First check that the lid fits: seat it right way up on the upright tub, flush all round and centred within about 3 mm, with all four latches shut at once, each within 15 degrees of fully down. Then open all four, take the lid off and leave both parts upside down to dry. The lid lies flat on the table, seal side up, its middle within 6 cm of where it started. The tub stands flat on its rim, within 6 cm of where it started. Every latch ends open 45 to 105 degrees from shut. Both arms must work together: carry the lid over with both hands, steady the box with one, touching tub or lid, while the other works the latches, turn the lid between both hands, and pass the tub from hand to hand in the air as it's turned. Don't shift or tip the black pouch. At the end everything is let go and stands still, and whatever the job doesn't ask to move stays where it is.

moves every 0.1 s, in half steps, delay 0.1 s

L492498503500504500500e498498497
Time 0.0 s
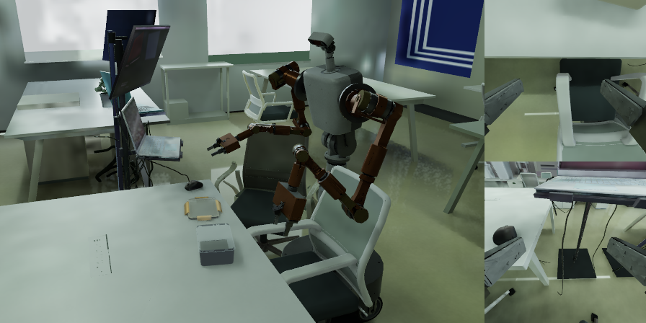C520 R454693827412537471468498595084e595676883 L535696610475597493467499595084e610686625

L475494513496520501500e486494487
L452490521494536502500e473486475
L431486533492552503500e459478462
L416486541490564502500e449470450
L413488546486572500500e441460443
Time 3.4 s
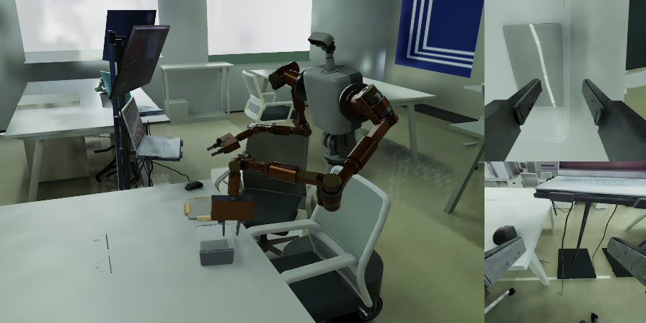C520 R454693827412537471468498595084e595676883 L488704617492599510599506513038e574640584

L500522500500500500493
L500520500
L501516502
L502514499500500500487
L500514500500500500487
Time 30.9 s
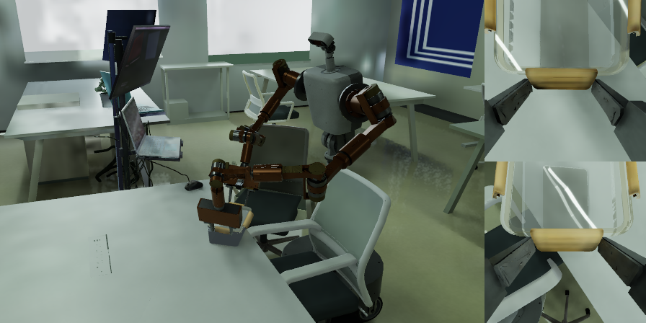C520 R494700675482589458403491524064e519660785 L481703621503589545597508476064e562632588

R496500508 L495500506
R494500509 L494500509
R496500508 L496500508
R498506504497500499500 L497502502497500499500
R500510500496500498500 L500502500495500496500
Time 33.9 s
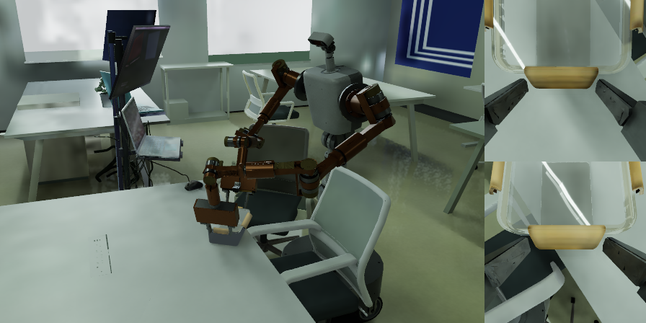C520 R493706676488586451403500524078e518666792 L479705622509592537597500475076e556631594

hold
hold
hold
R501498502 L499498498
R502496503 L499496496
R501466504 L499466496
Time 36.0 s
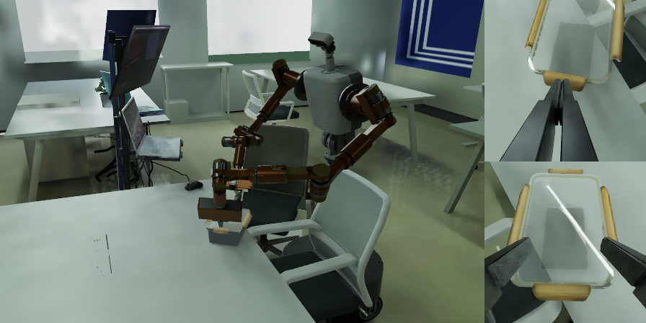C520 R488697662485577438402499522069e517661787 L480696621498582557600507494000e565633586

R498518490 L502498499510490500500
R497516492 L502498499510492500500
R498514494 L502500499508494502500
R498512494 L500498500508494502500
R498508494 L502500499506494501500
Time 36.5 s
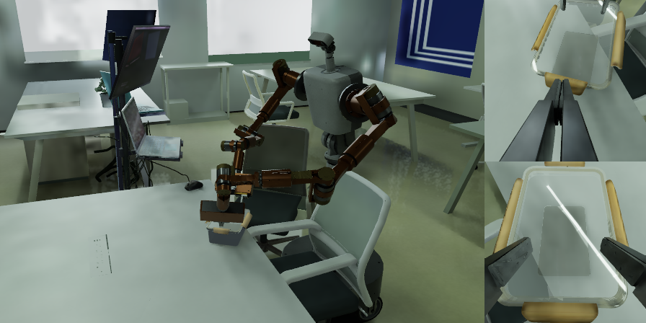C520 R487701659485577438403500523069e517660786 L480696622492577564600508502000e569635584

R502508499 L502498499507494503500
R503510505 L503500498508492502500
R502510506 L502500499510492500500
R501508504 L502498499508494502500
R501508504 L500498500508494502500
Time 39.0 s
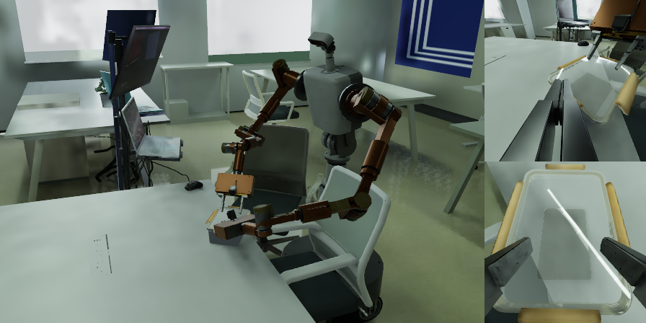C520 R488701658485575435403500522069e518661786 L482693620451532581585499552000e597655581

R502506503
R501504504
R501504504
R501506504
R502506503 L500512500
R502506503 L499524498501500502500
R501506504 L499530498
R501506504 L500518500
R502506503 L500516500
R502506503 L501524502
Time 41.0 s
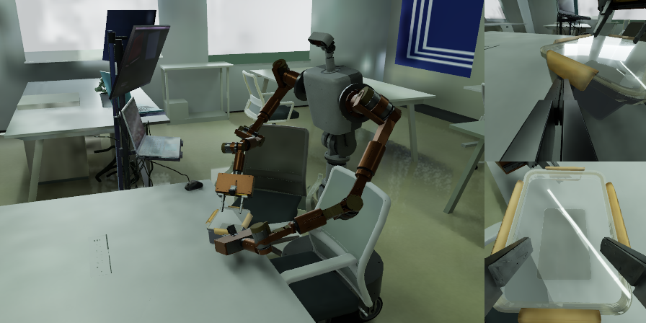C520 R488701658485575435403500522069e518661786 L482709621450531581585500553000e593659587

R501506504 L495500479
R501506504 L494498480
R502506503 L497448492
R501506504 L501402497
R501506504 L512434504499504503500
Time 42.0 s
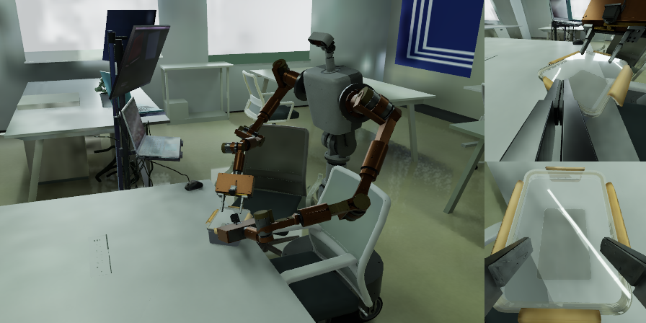C520 R488701658485575435403500522069e518661786 L486697622455530584588500547000e598656582

R502506503 L516502509
R502504503 L516502509500504500500
R501506504 L522502514500506500500
R501506504 L526502516500508500500
R502506503 L525502515500508500500
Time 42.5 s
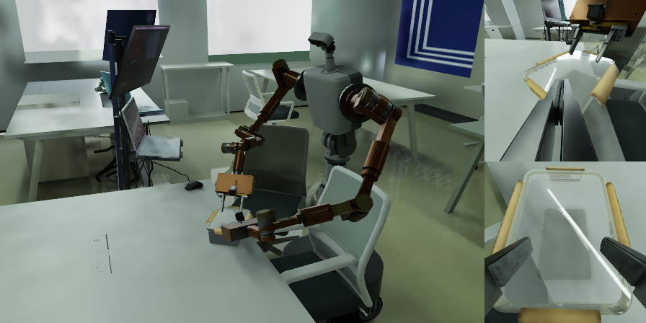C520 R488701658485575435403500522069e518661786 L491697625460530586591500542000e600657582

R502506503 L525502515500508500500
R501506504 L526500516500508500500
R501506504 L517500510
R502506503 L516502509500506500500
R502506503 L521502512500508500500
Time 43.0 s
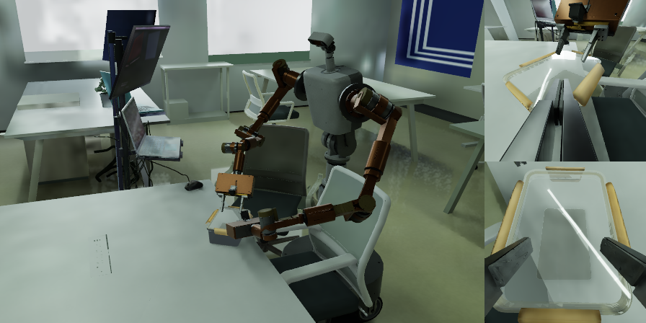C520 R488701658485575435403500522069e518661786 L497697629465530589593500537000e602657582

R501506504 L524500517500508500500
R501506504 L524500517500508500500
R501504504 L525502515500508500500
R502504503 L525502515500508500500
R501506504 L517502510
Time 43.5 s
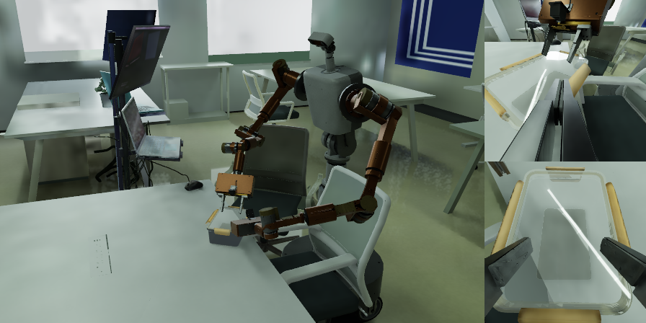C520 R488701658485575435403500522069e518661786 L503697633472530591595500530000e604657582

R501506504 L507512503
R501506504 L502524499
R502506503 L500528500
R502506503 L499530503
R502506503 L500518500
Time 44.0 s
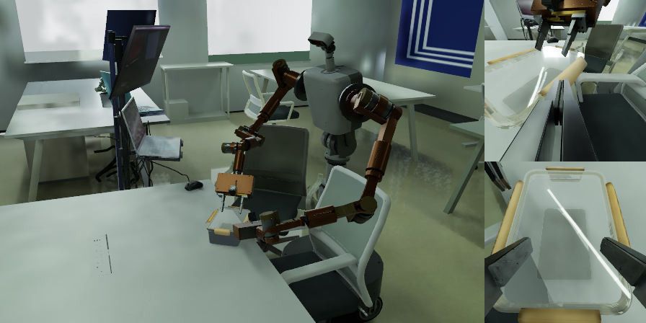C520 R488701658485575435403500522069e518661786 L504701633473530591596500528000e604659583

R501506504 L498516501
R501506504 L497524502
R501506504 L497520502
R502504503 L494516502
R502506503 L491518501
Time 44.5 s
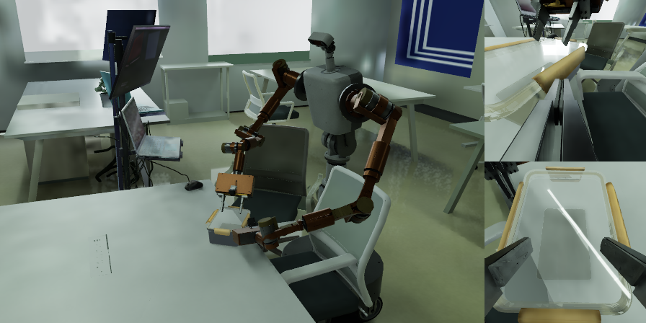C520 R488701658485575435403500522069e518661786 L504707633473530591596500528000e602660585

R502506503 L491512504
R501506504 L491506504
R501506504 L506500498
R501506504 L518498495
R502506503 L518500495
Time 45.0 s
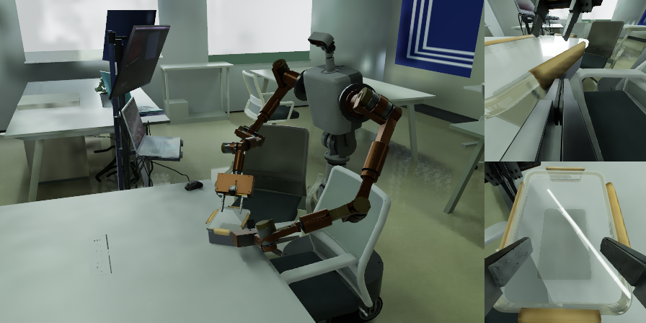C520 R488701658485575435403500523069e518661786 L504709634474530592596501527000e600660586

R502506503 L510452498
R501504504 L503404498
R501506504 L501434497
R502506503 L501484497
R502506503
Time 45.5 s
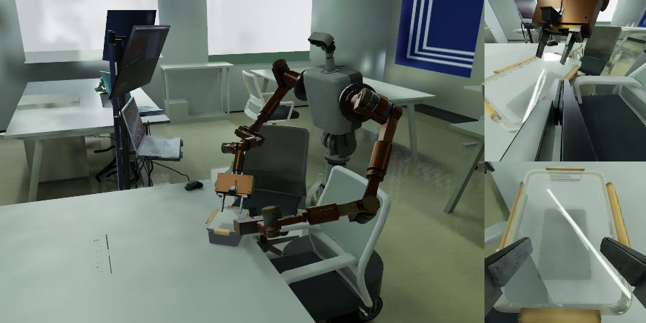C520 R488701658485575435403500523069e518661786 L505696633473530592596501528000e605657581

R501506504
R501506504
R501506504
R501506504
R502506503
R502494503 L492500503492502498540
R501482504 L483500507485504496540
R501476504 L479496508483506497540
R501474502 L477496506482506498528
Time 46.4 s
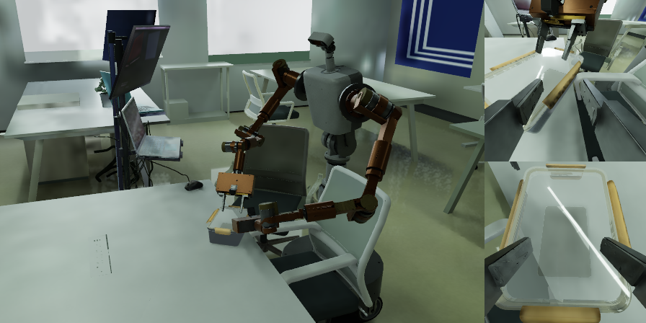C520 R489701660486577437402500522069e518661787 L504697635476537590597500526045e603656580

R501482502 L483496504487502499516
R502488510490496502460 L482496505486504497500
R505494521482494503460 L479498508481506496500
R503502529481496501460 L472496509478506496500
R502500523487498502467 L479496505483506497500
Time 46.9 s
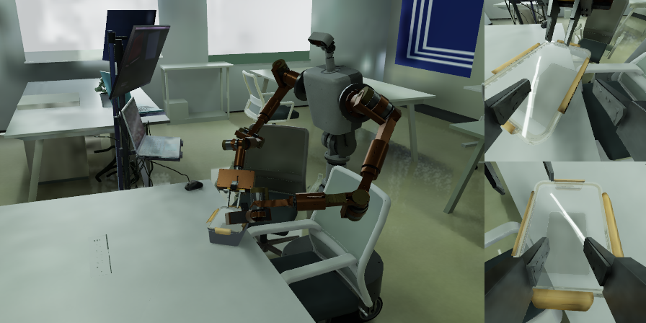C520 R490698663487570430402500519019e519667793 L498697637482553583598500521067e594650579

R502498520485496503481 L477496506484506499500
R504496524482494503500 L474496508481506496500
R503500529482496503500 L472496509478506496500
R502500523487498502500 L479494508484506499500
R505498521487496502500 L480496506484506499500
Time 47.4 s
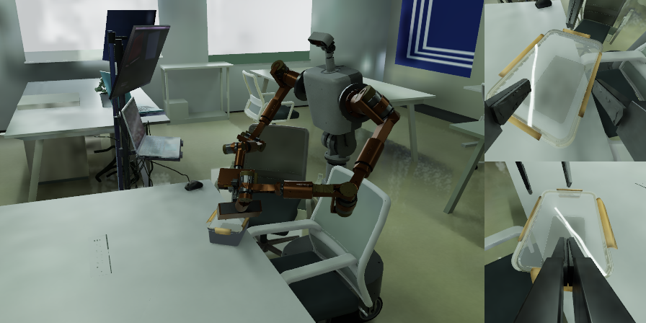C520 R490696668488560421401501516000e521675805 L492696638487565575599501517067e585645580

R503496522484496501500e492520552 L479498508482506495500
R503500525484496501500e490518553 L476494507483506497500
R500500522485496503500 L479494508484506499500
R502498513491498501500 L486496505489504498500
R502498513494498502500 L491504504
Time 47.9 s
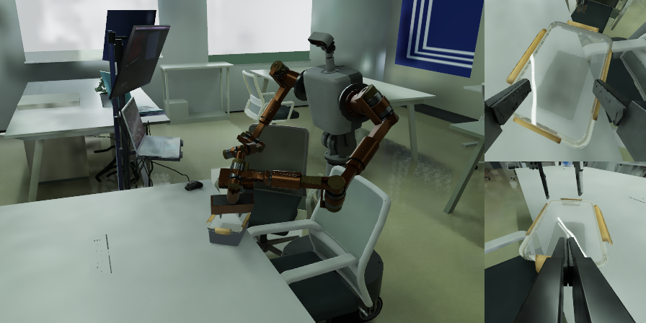C520 R491695673490548413401501512000e520679816 L487695640493575565599500511067e576641582

R504498512491498501500 L492512503
R501498512491498501500 L494512502
R501500512493498500500e490504524 L494510502
R501498509494498502500 L495510503
R501500509494498502500 L495510503
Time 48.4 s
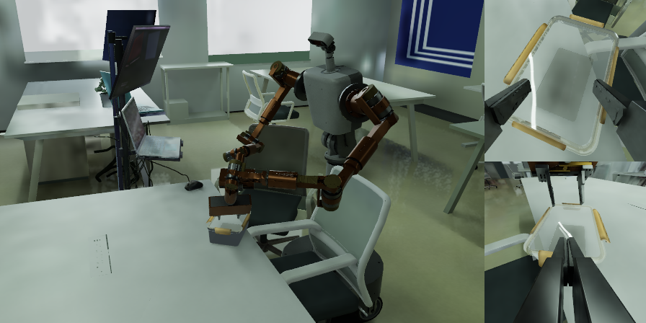C520 R491695676491541409401500510000e520681822 L486698640494576564599499511067e574641584

R501498509 L494508502
R501498509496498501500 L496506501
R502498506 L497506502
R502500506496500501500 L497506502
R501500504 L496504501
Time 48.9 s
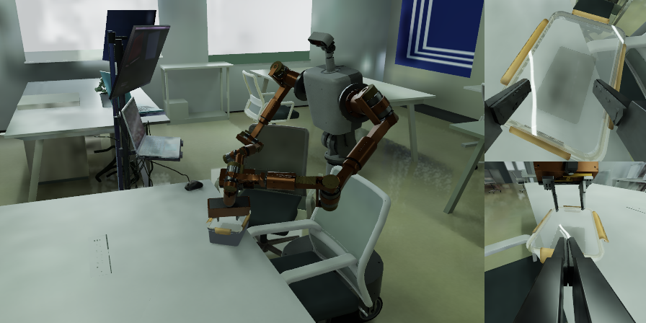C520 R492694677492538408400500509000e519682825 L485700640494576564599499511067e573642585

R501500504497498499500 L497504502
L498504501
L499504498
L501504497
L501504497
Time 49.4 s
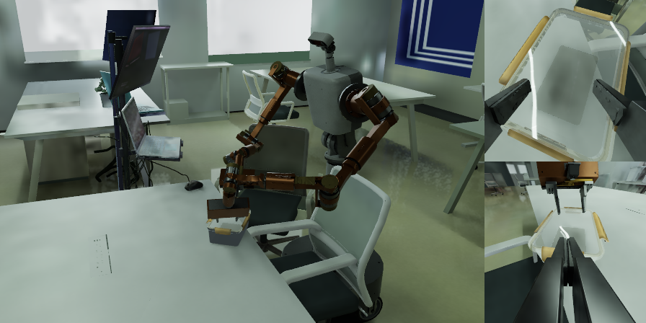C520 R492694678493536407400500508000e519682827 L485701640494576564599499511067e573642586

L499504498
L499504498
L501504497
L502504499
L501506497
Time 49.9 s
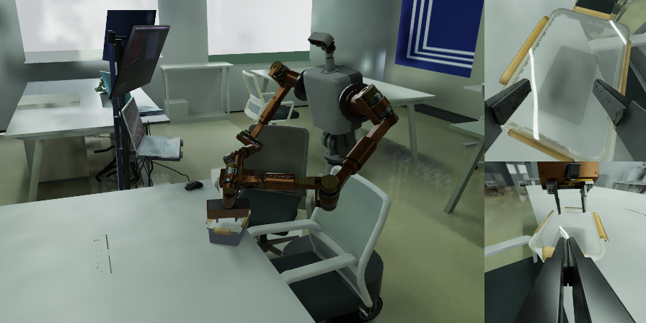C520 R492694678493536407400500508000e519682827 L484701640493576565599500510067e572642586

L501506497
L501506497
L501504497
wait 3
L500504500
hold
L501504497
hold
hold
R504512495498504501500
R507524493498508501500
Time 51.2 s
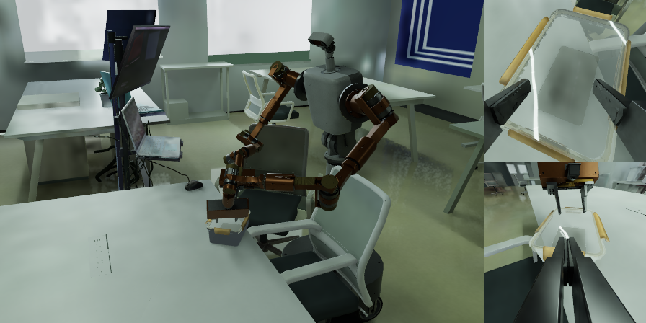C520 R492694678492536407400500509000e519682827 L484701640493575565599500510067e572642586

R503542498
R503552498
R501548497
R498538497
R497526492
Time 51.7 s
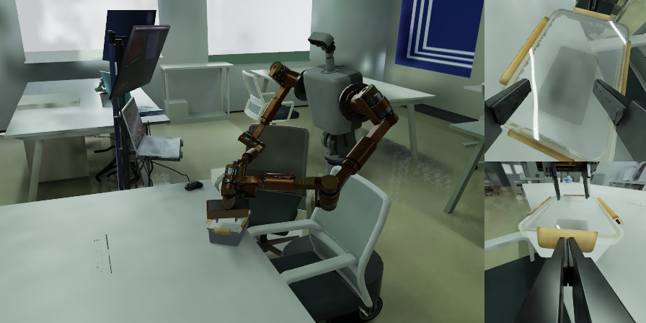C520 R493705677489535407401500511000e521683826 L484701640493575565599500510067e572642586

R498520490
R498512490
R497506492
R502500510
R507498527
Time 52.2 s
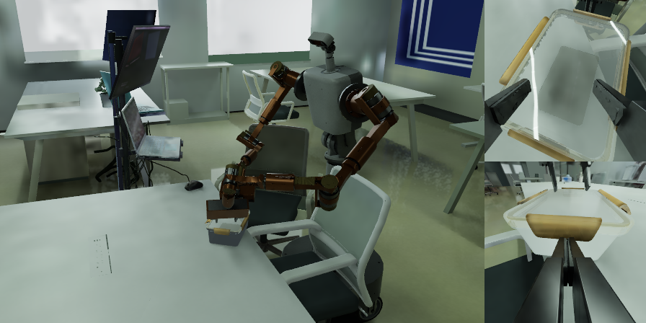C520 R492708676489535407401499512000e520682826 L484701640493576565599500511067e572642586

R505452518
R502406506
R471434486498498501500
R447486473
R450502477500496500500
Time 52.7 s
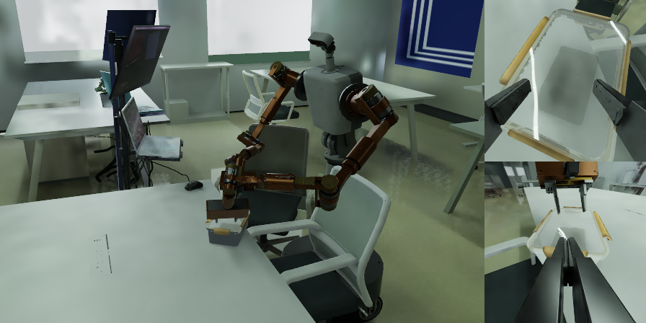C520 R490697676490535407401500510000e519682825 L484701640493576565599500511067e572642586

R448498475
R441500471500496500500
R450500474
R450500474500496500500
R443500471500494500500e487472450
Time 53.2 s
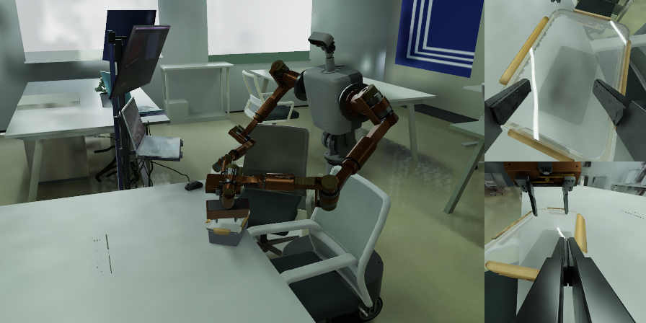C520 R476698670493535407400499507000e507674818 L484701640493576565599500511067e572642586

R450500474e499478452
R480520485
R498546497
R503548501
R506538498
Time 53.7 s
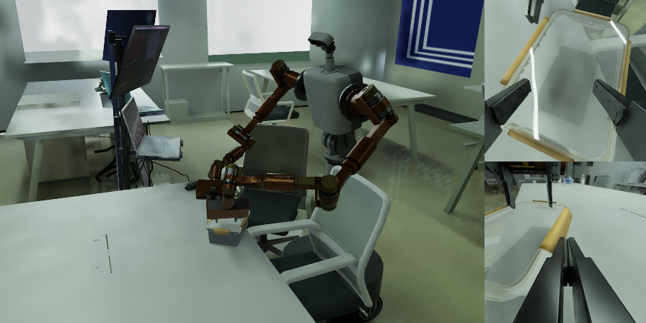C520 R468705666495536407400498505000e508671810 L484701640493576565599500511067e572642586

R508526497
R510520498
R510514498e519504489
R510508498e518504490
R494502502
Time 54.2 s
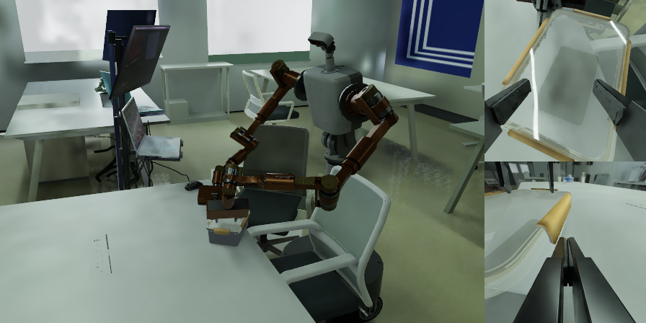C520 R470710666494535407400498505000e512672808 L484701640493576565599500511067e572642586

R477498506
R482498505
R494504499
R502514499
R503516501
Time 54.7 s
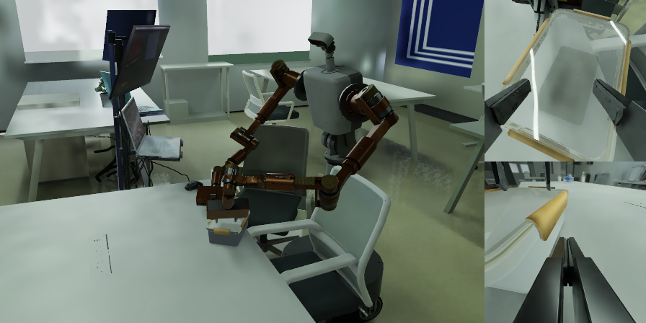C520 R467711667495536407400498505000e512672807 L484701640493576565599500511067e572642586

R502512499
R503512498
R503510498
R503510501
R501508502
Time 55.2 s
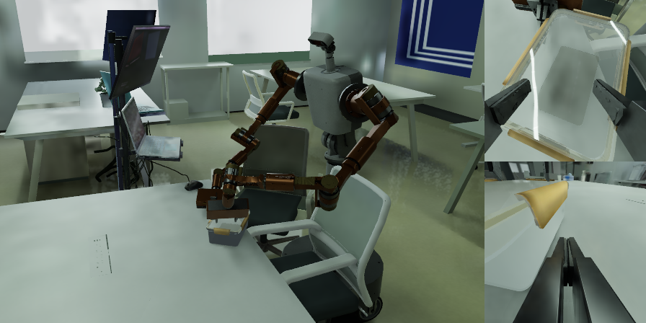C520 R467713666495535407400498505000e513672806 L484701640493576565599500511067e572642586

R502504499
hold
hold
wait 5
R508502497500496500500
R517502493500492500500
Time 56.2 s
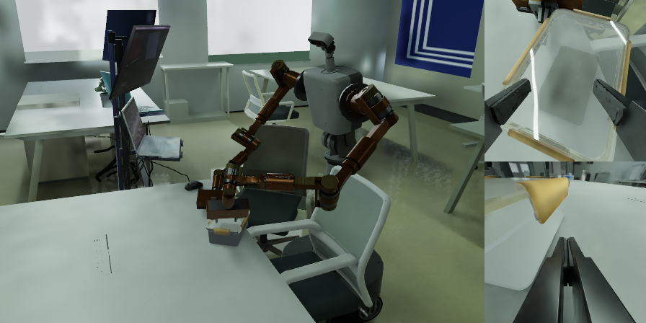C520 R468715666495536407400499505000e514672805 L484701640493576565599500511067e572642586

R520500494
R517498496
R509494499
R502488499
R496488501
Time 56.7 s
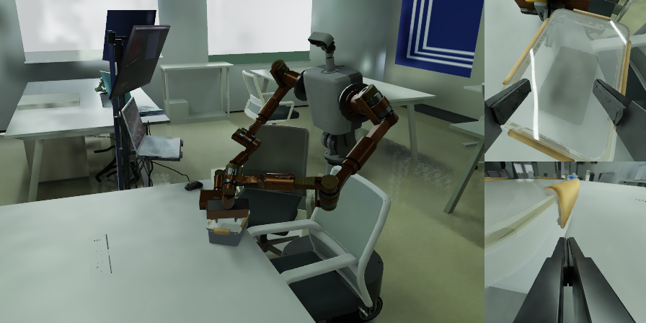C520 R472714665498535407400499502000e514672805 L484701640493576565599500511067e572642586

R496488501
R492490503
R490492502
R490492502
R488490504
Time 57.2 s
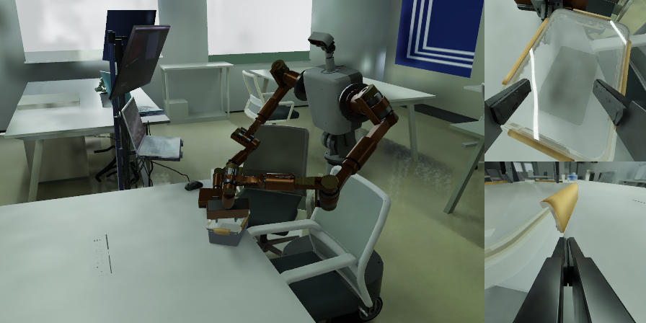C520 R470712666498536407400499502000e512672806 L484701640493576565599500510067e572642586

R488488504
R487486502
R495502521
R501518540
R518518553501502497500
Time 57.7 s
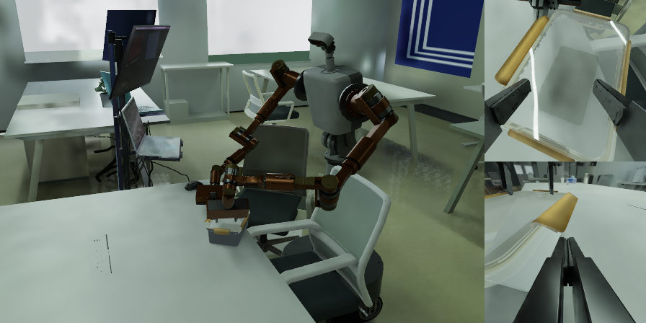C520 R469710669498534406400499501000e512673810 L484701640493576565599501510067e572642586

R532512560502506499500
R534508557e537540564
R546508531500504500500e545532540
R560508509500506500500
R569504501500506500500
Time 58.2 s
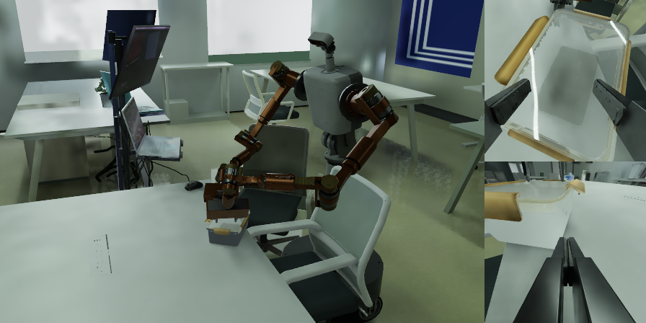C520 R476712680494536407400499506000e518681823 L484701640493576565599501510067e572642586

R569504501
R553506485
R540508467
R520502469
R504498481
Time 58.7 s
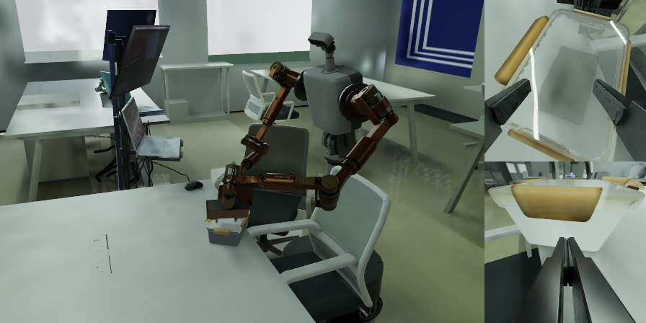C520 R491714676493536407400500508000e527684823 L484701640493576565599500510067e572642586

R499492491
R498488497
R499488503
R501488504
R501492509e489500515
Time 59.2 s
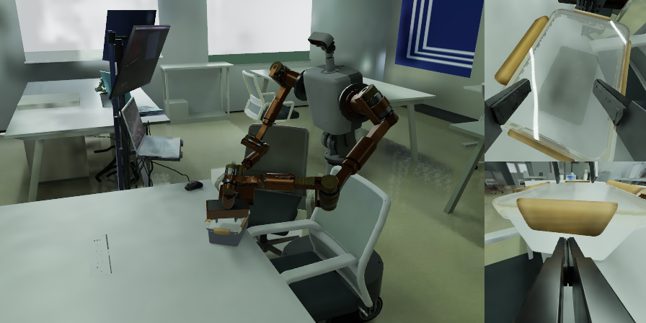C520 R492712674493536407400500507000e527683821 L484701640493576565599500511067e572642586

R502492510e486502519
R503486515
R504482519
R503478518
R501474512
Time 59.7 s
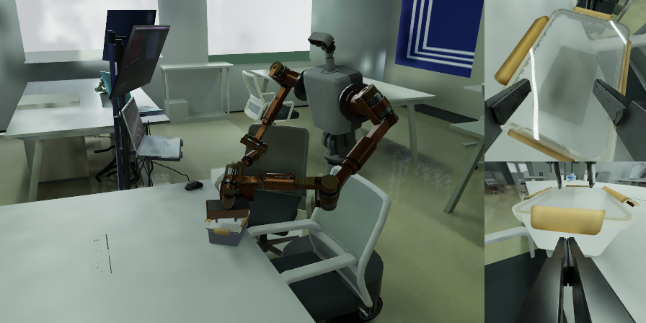C520 R493708678493536407400500507000e525684825 L484701640493576565599500511067e572642586

R499472503
R499472496
R498476490
R498476487
R495482486
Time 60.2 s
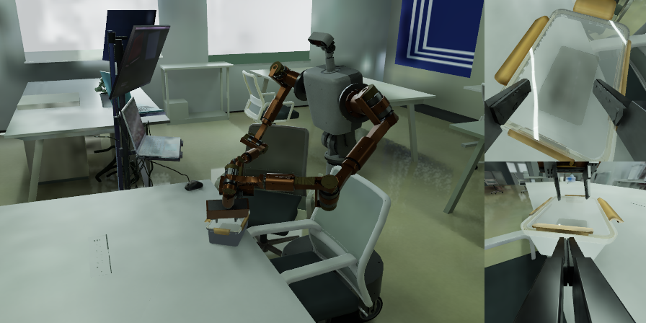C520 R492702678493537407400500508000e525684825 L484701640493576565599500511067e572642586

R497486485
R498494487
R496498488e482494495
R503466518e489502520
R510434549
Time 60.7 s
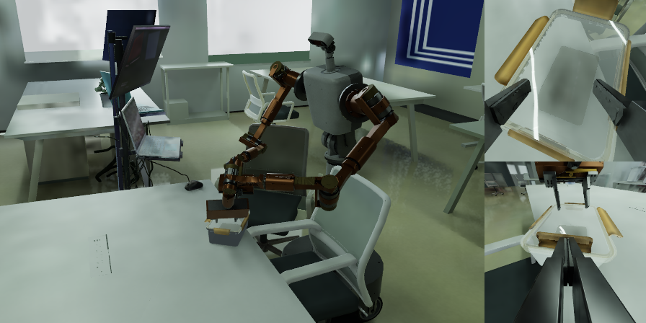C520 R492698675493536407400500507000e524683822 L484701640493576565599500511067e572642586

R506456537
R501492512
hold
hold
hold
